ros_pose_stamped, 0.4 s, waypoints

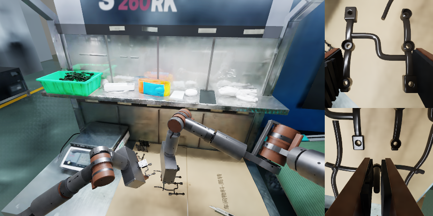R 597 -29 125, 3 13 -99, -100 -5 -3, 6. L 619 66 135, 43 -38 -82, -88 -39 -28, 55. Base. Camera 144 -3 714, 88 -3 -47, -3 -100 1
right_pose: {position: {x: 0.5971, y: -0.0292, z: 0.1251}, orientation: {x: -0.724, y: 0.686, z: 0.034, w: 0.055}}
right_gripper: {position: 0.0063}
left_pose: {position: {x: 0.6193, y: 0.0664, z: 0.1346}, orientation: {x: 0.777, y: -0.553, z: 0.299, w: 0.032}}
left_gripper: {position: 0.0551}
base: {forward: 0.0000, left: 0.0000, turn_left: 0.000}

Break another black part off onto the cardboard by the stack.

right_pose: {position: {x: 0.5934, y: -0.0294, z: 0.1240}, orientation: {x: -0.725, y: 0.686, z: 0.037, w: 0.051}}
right_gripper: {position: 0.0000}
left_pose: {position: {x: 0.6891, y: 0.0624, z: 0.1154}, orientation: {x: 0.875, y: -0.386, z: 0.288, w: 0.034}}
left_gripper: {position: 0.0141}
